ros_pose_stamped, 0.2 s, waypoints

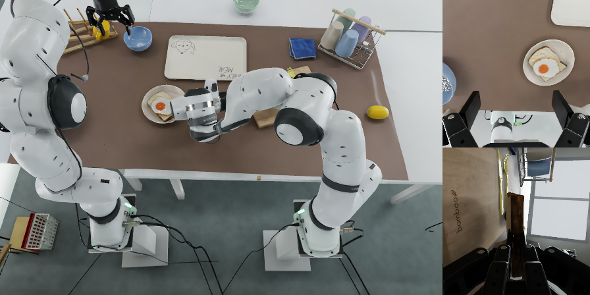R 429 -147 117, 40 -89 -24, 10 -21 97, 10. L 531 363 316, -13 -3 -99, 5 -100 2, 88. Camera -289 -27 1125, 43 1 -90, 3 -100 1
right_pose: {position: {x: 0.4290, y: -0.1475, z: 0.1169}, orientation: {x: 0.768, y: 0.165, z: 0.128, w: 0.605}}
right_gripper: {position: 0.0096}
left_pose: {position: {x: 0.5313, y: 0.3627, z: 0.3160}, orientation: {x: 0.998, y: 0.025, z: -0.064, w: 0.012}}
left_gripper: {position: 0.0876}

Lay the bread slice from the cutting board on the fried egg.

right_pose: {position: {x: 0.4231, y: -0.1079, z: 0.1188}, orientation: {x: 0.749, y: 0.227, z: 0.183, w: 0.595}}
right_gripper: {position: 0.0092}
